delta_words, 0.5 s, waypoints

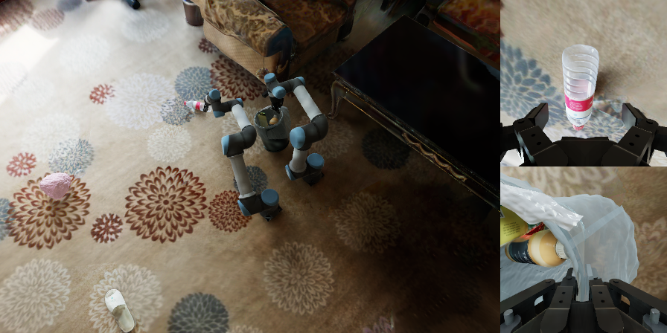R 195 2044 1506, 25 94 -24, 68 0 73, 7. L -358 2217 1698, -37 86 35, -19 31 -93, 85. Camera 2345, 0 89 46, 100 0 0

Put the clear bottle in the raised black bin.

R right 0 tipaway 0 close 7 L left 22 down 16 away 14 tipnear 3 cw 3 tipleft 3 close 1
